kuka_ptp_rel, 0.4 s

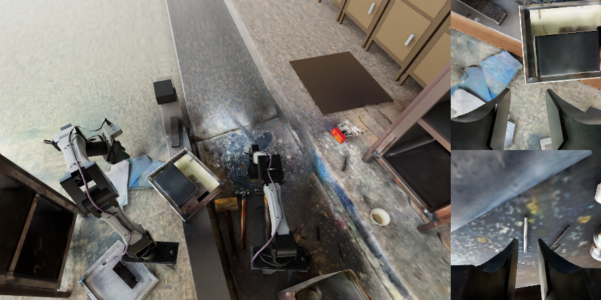R joints 7 177 125 -36 7 109, 496 -176 114, 5 -12 -99, -98 20 -7, 23. L joints 40 108 95 -75 55 87, 349 392 558, 54 -61 -58, -74 -67 1, 42. Camera -157 -48 1362, 56 2 -83, 5 -100 0

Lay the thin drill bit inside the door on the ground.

R: PTP_REL {A1 0.00, A2 3.93, A3 5.13, A4 -1.17, A5 -0.37, A6 1.48}
R: GRIP(22.6)
